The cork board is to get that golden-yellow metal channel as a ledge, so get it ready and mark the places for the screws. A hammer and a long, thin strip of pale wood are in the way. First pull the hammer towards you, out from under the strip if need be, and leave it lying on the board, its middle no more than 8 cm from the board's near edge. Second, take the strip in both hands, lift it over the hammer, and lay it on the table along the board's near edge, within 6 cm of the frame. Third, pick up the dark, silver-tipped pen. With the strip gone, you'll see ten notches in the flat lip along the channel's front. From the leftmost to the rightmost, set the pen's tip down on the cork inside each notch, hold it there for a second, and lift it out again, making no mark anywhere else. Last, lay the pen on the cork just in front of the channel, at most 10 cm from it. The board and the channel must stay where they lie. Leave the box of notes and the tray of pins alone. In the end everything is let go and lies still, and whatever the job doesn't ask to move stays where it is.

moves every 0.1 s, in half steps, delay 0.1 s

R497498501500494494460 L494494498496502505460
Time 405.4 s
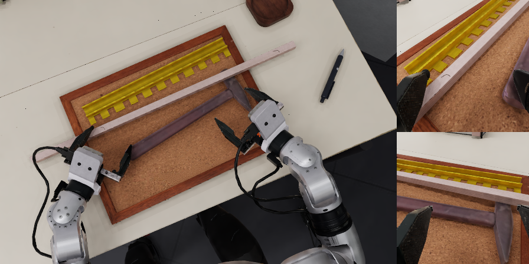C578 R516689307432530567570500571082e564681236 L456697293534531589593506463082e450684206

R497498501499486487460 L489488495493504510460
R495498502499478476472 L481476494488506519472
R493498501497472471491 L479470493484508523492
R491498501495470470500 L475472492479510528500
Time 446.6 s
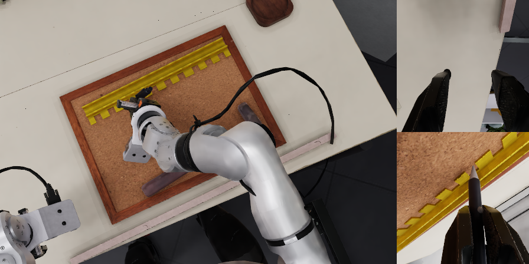C578 R467695310462573557412453502012e513629273 L429686243495600497546500411040e427632201

R491500507505496504490e508514508
R489496506504498506490e508514508
R488498502504498506490
R490504498
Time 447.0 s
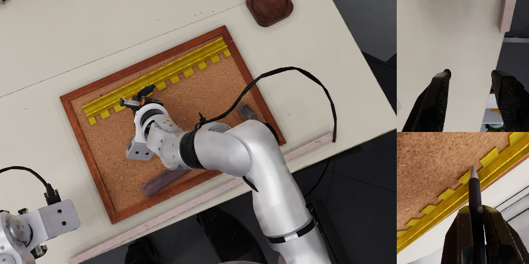C578 R468696311461571558412452501012e515631274 L429686243495600497546500411040e427632201

R495508496
R499512493
R502514490
R502512490
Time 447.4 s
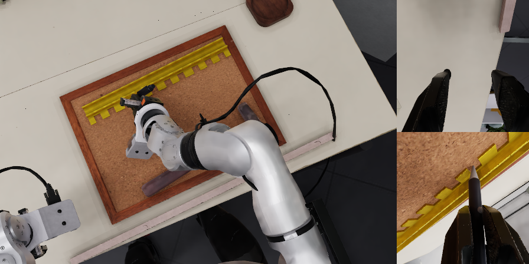C578 R468697312459569560414450499012e515632274 L429686243495600497546500411040e427632201

R502512490
R502510490
R502510490
R502510490
R501510492
R501510492
R502510490
R502512490
R502510490
R501510492
R502510490
R502510490
R499500491
R493486495
R496478494
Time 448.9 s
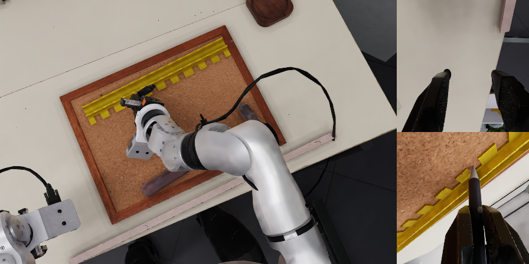C578 R468697312459569560413450499012e515632275 L429686243495600497546500411040e427632201

R498470495
R512470503
R521472513
R523482518
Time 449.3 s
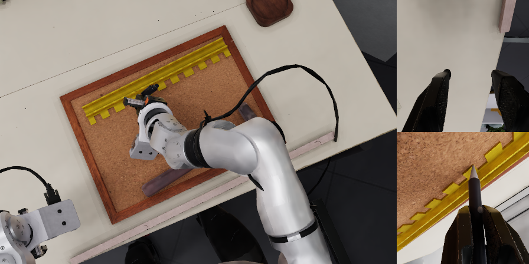C578 R470695311462572558412453501012e517630275 L429686243495600497546500411040e427632201

R513490516505496504490
R501488513505496504490
R496496509505496504490e512510507
R490498509504496506490e510516507
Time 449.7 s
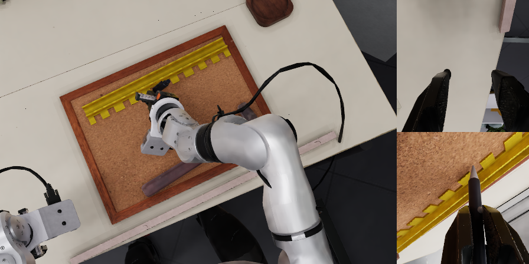C578 R476696314463573557412453502012e520629276 L429686243495600497546500411040e427632201

R486494507506498507490
R487498501
R489504500
R493508497
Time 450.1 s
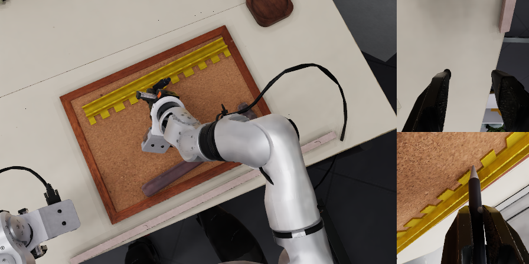C578 R475696315461571559413451500012e522631277 L429686243495600497546500411040e427632201

R499512493
R502514490
R500512489
R502512490
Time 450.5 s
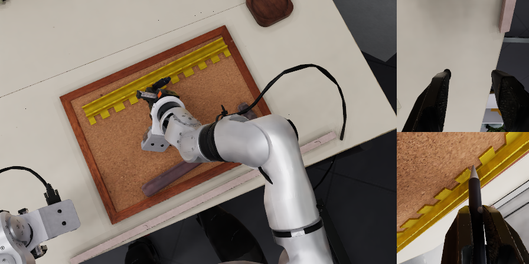C578 R475696316459568561414450499012e522632277 L429686243495600497546500411040e427632201

R502512490
R500512489
R500510489
R502510490
R500512489494498498490
R500510489
R500510489
R501512487495498496490
R501512487495498496490
R501512487494498498490
R496500490494498498490
R492486492
R497478492
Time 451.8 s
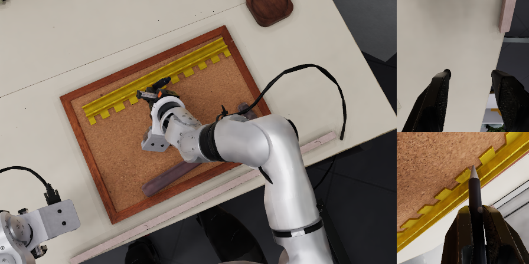C578 R475696316460569560413450499012e522632277 L429686243495600497546500411040e427632201

R499472493
R512472503
R520472515504498506490
R512476514504498506490
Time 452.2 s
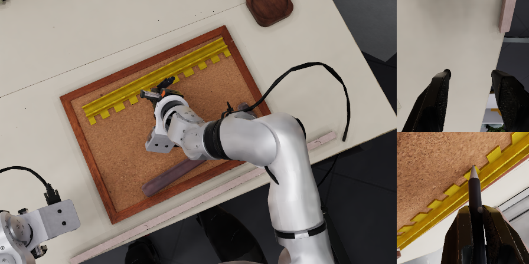C578 R478695315463573557412453502012e523629277 L429686243495600497546500411040e427632201

R505484513505494504490
R502488516507494505490e522506505
R501488518506496507490e521508507
R490490513506498507490
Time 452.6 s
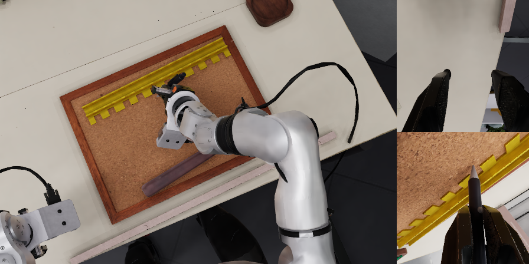C578 R483696317463574557411454502012e527629278 L429686243495600497546500411040e427632201

R484494506504496506490
R485494505504498506490
R487500501503496503490
R487506499
